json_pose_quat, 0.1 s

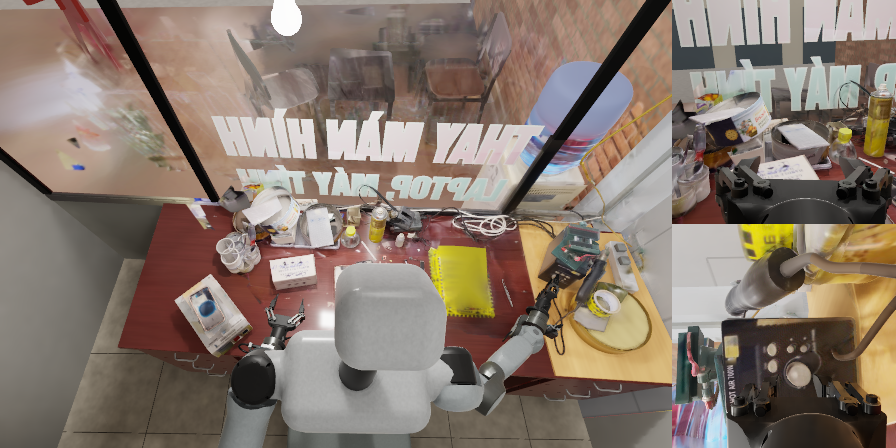R 438 -811 84, 81 -59 -6, -4 4 -100, 41. L 297 211 239, 95 -16 -26, -17 -99 -1, 89. Camera -120 22 1423, 52 3 -86, 2 -100 -2
{"right": {"position": [0.438, -0.811, 0.084], "rotation": [0.314, -0.327, 0.650, -0.609], "gripper": 0.041}, "left": {"position": [0.297, 0.211, 0.239], "rotation": [0.047, 0.790, -0.069, 0.608], "gripper": 0.089}}

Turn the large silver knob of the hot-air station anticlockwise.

{"right": {"position": [0.436, -0.810, 0.083], "rotation": [0.314, -0.327, 0.651, -0.608], "gripper": 0.000}}
